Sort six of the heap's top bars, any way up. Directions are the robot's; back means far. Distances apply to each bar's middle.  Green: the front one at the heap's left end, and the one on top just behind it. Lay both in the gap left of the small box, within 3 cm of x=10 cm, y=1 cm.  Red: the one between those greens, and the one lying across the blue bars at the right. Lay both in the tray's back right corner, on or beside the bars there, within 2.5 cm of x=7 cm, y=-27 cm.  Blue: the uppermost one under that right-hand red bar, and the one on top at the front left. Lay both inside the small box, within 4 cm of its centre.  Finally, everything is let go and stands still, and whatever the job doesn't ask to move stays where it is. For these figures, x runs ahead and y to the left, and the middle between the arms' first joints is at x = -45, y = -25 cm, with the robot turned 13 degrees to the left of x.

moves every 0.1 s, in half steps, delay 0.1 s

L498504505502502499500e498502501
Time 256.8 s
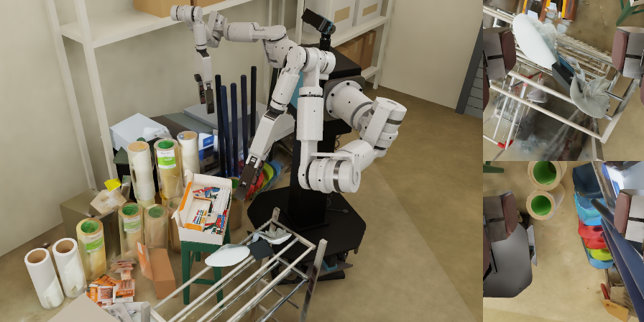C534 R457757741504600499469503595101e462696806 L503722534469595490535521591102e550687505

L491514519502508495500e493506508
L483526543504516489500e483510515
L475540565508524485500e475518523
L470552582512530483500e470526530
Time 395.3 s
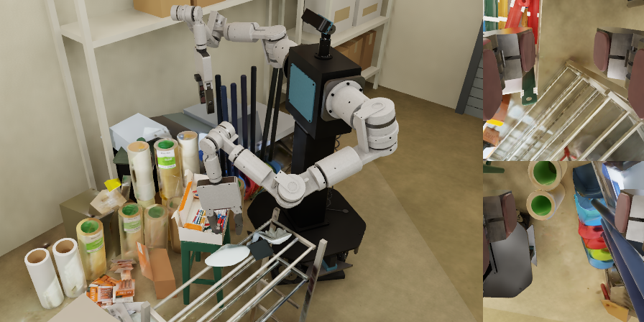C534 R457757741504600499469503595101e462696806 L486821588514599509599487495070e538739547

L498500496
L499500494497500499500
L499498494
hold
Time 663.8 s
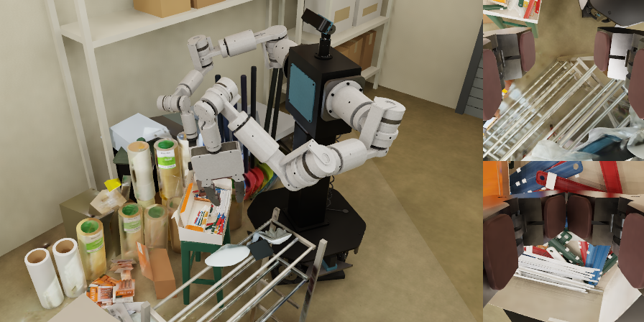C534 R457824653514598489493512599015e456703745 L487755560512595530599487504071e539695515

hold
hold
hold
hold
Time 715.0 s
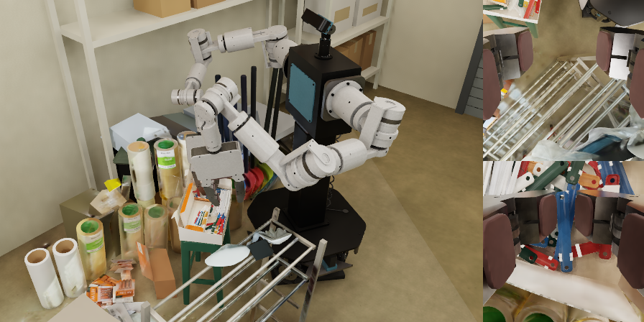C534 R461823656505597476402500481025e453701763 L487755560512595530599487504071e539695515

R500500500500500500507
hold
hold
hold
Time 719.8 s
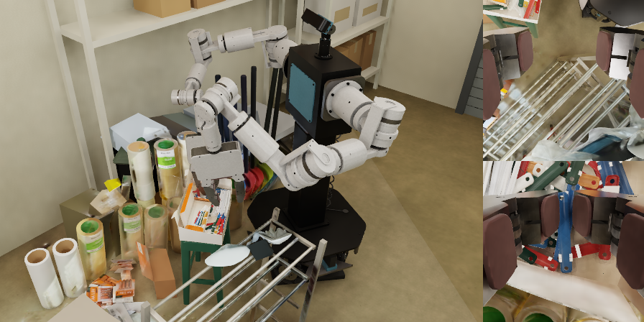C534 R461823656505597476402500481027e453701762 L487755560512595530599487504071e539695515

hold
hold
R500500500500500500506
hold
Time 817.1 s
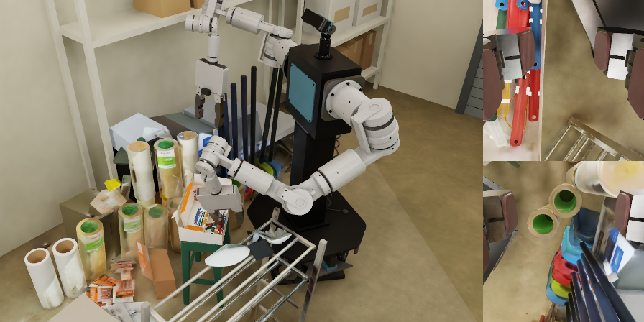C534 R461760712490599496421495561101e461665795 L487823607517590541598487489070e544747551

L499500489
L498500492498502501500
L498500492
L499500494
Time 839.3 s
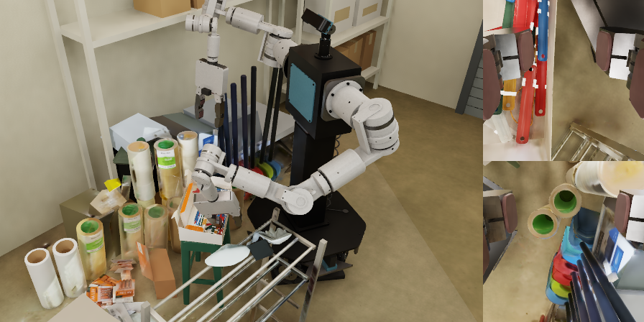C534 R461760712490599496421495561101e461665795 L485824605518587546598486488071e543746549

L495500498
L496500500
L497500499
hold
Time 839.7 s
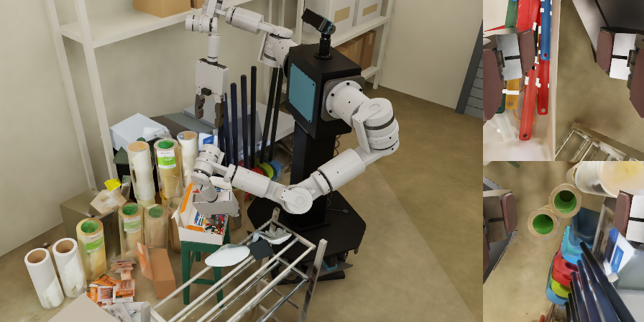C534 R461760712490599496421495561101e461665795 L484824605518587546598486488071e543745549

hold
hold
hold
hold
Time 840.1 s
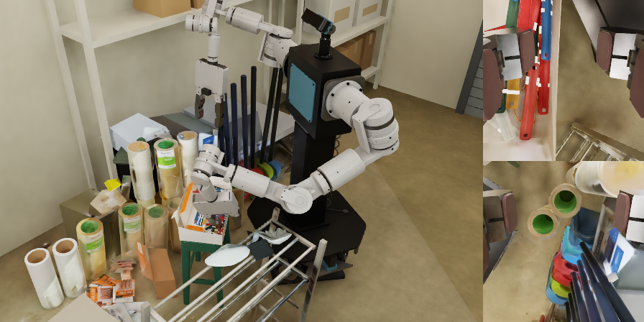C534 R461760712490599496421495561101e461665795 L484824605518587546598486488071e542745549

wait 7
L502496499
L506494499
L509496500498500501500
L507498501496502500500
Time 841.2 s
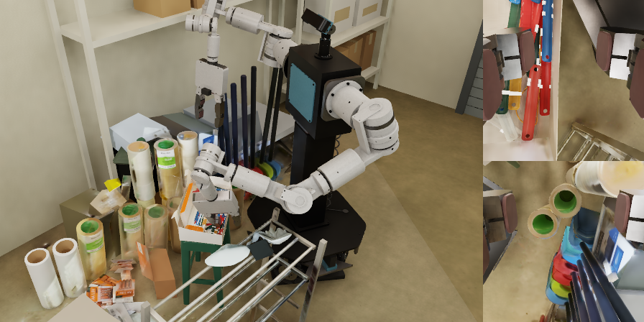C534 R461760712490599496421495561101e461665795 L484823605517587546598487488071e543745549

L508500503
L505500502
L504500500496500502500
L504500500
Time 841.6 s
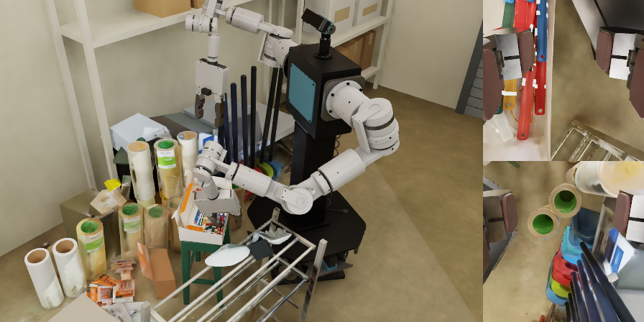C534 R461760712490599496421495561101e461665795 L485823605517588544598487488071e543746549

L507500501496502500500
L507500501
L505500502
L505502502496500502500
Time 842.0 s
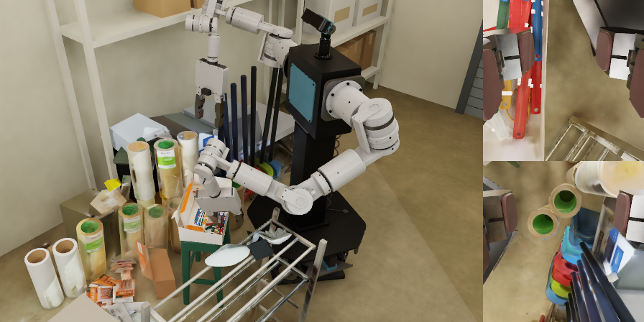C534 R461760712490599496421495561101e461665795 L487823605517589542598487487071e543746550

L505502502494502501500
L505502502494502501500
L504500503494502501500
L503502501494502501500
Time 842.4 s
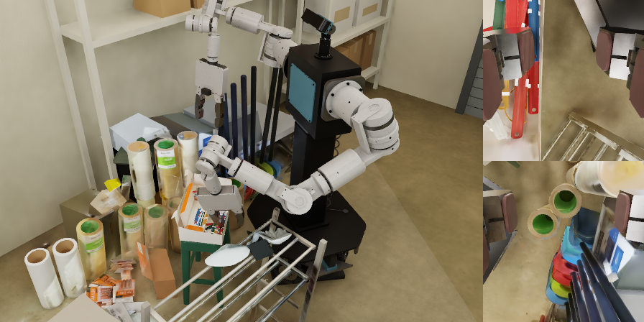C534 R461760712490599496421495561101e461665795 L488823605517591538598487487071e544747551

L504504503492502502500
L503502501492500502500
L501502502492500502500
L498504501491502500500
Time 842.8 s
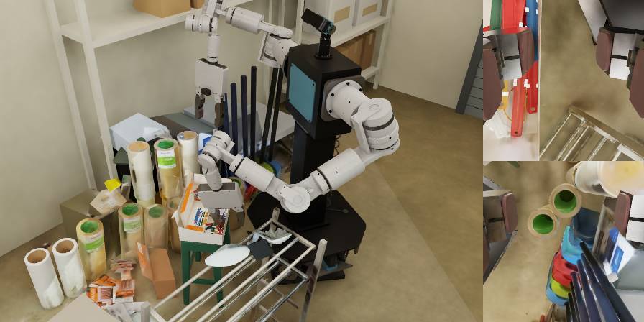C534 R461760712490599496421495561101e461665795 L488824605516593533598487487071e543747553

L499502503
hold
hold
hold
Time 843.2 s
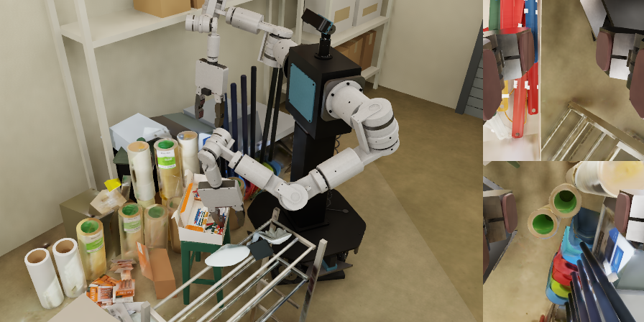C534 R461760712490599496421495561101e461665795 L488824606517594530598487486071e542747555

hold
L502502499
L500504500
hold
L501502502
L503504501
L503504501
hold
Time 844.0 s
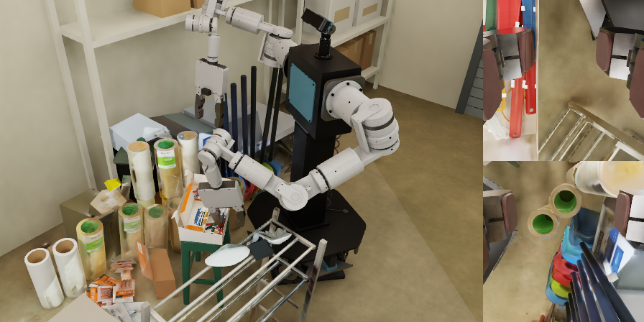C534 R461760712490599496421495561101e461665795 L489825606517594529598486487072e542747555

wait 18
L499500498
L497500499
L496500497
L498500496
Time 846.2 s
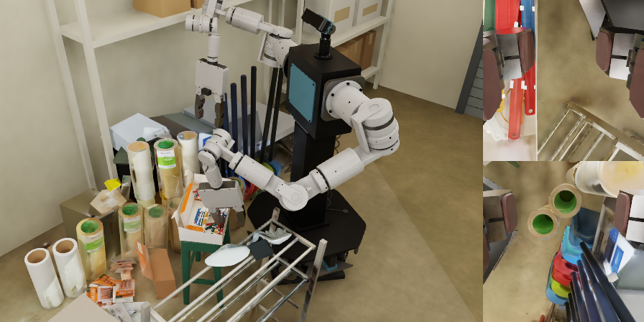C534 R461760712490599496421495561101e461665795 L489825606517594529598486486071e542747555

hold
L498500496
L497500495
L498500496
L498500496
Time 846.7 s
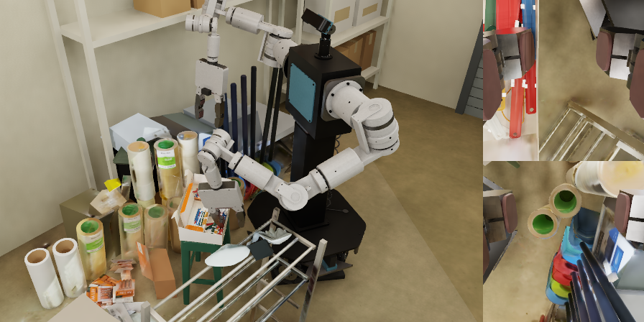C534 R461760712490599496421495561101e461665795 L488825605518594529598486486071e542747555

hold
hold
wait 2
L500502500
L501504502
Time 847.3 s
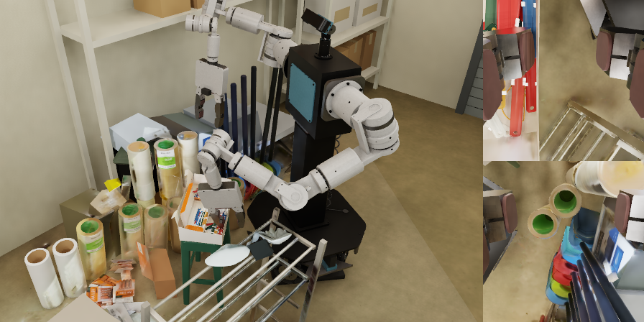C534 R461760712490599496421495561101e461665795 L488825605517594529598486486071e542747554

L500500500
L500500500
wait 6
L499500498
L498500496
L500500496
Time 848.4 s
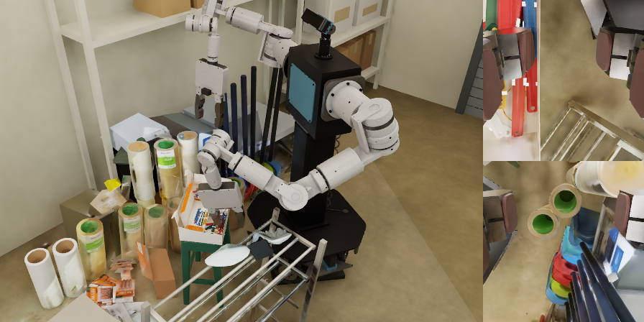C534 R461760712490599496421495561101e461665795 L488826605517594529598486486071e542747554

L500500496
hold
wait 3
L499492498
L498486496
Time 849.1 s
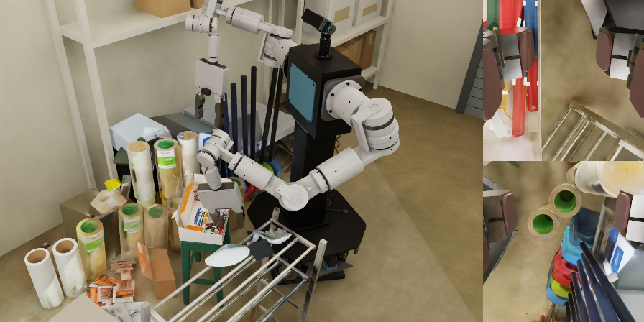C534 R461760712490599496421495561101e461665795 L488826605517594530598486486072e542746554

L498484496
L500482496
L499482494
L499482494
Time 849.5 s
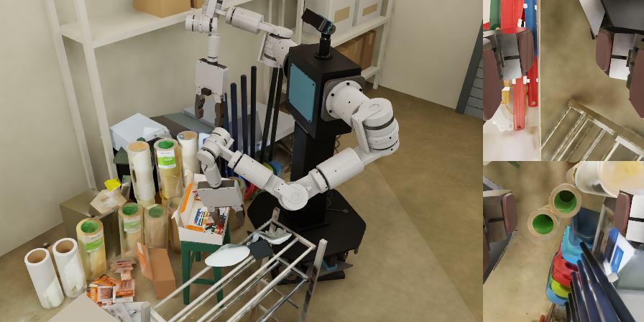C534 R461760712490599496421495561101e461665795 L488822604517594530598486486071e542745554

L499488494
L499488494
L498484492
L498484492
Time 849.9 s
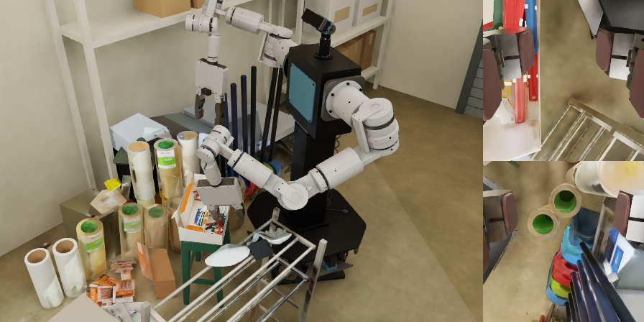C534 R461760712490599496421495561101e461665795 L488819603517594530598487486071e541744553

L498486490
L499486489
L499486489
L499490489494500501500
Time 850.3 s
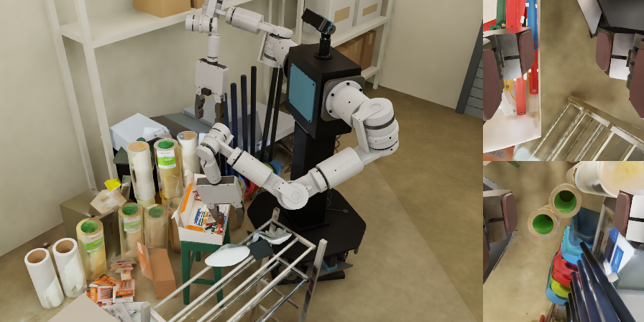C534 R461760712490599496421495561101e461665795 L488816601517594530598487485071e540743552

L499494487487500501500
L502496486477502502500
L505498487467504505500
L500500500500500500500
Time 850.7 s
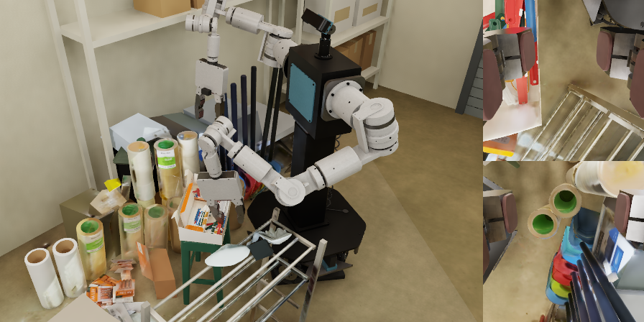C534 R461760712490599496421495561101e461665795 L488815598516597519598486486071e538742554

L500500500500500500500
L499504478489494501500
L500500500494502501500
hold
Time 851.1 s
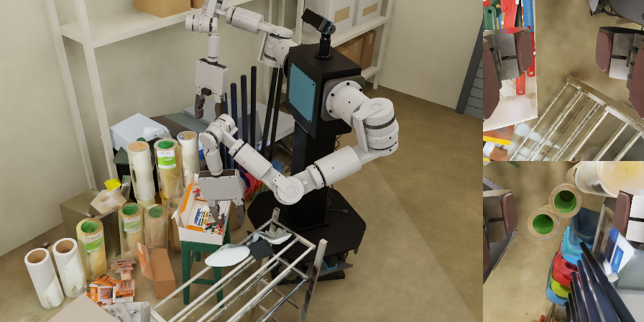C534 R461760712490599496421495561101e461665795 L488815598516597516598486487070e538741556

hold
hold
hold
hold
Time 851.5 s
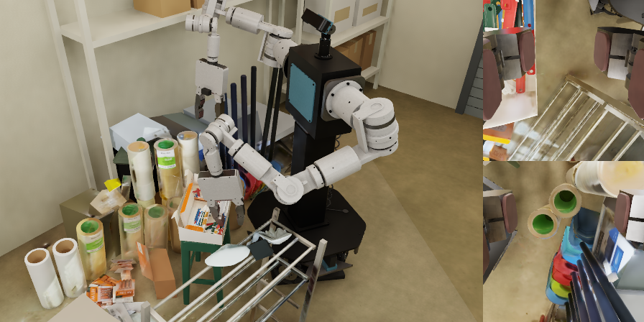C534 R461760712490599496421495561101e461665795 L488815597516597516598486487070e538741556

hold
hold
hold
L500500500500500500505
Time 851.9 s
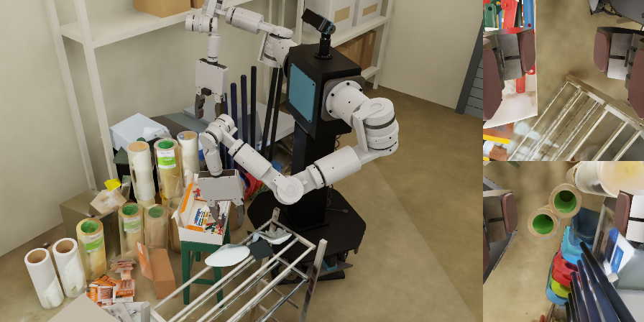C534 R461760712490599496421495561101e461665795 L488815597516597516598486487071e538741556

hold
hold
hold
hold
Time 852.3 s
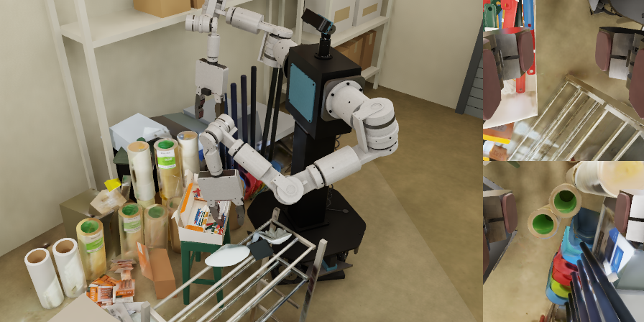C534 R461760712490599496421495561101e461665795 L488815597516597516598486487073e538741556

hold
hold
hold
hold
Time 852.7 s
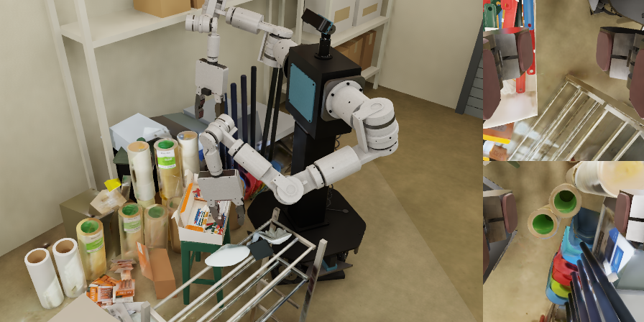C534 R461760712490599496421495561101e461665795 L488815597516597516598486487073e538741556

hold
hold
hold
hold
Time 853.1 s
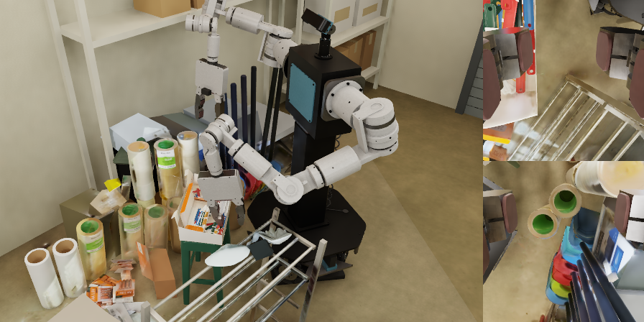C534 R461760712490599496421495561101e461665795 L488815597516597516598486487071e538741556

hold
hold
hold
hold
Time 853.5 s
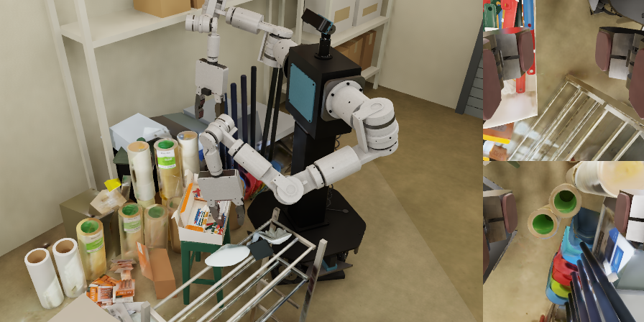C534 R461760712490599496421495561101e461665795 L488815597516597516598486487070e538741556

hold
hold
hold
hold
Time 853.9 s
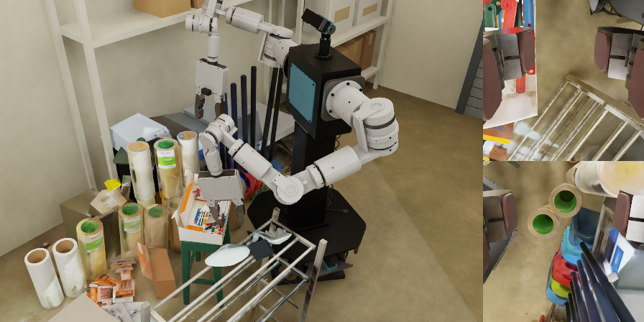C534 R461760712490599496421495561101e461665795 L488815597516597516598486487070e538741556

hold
hold
hold
hold
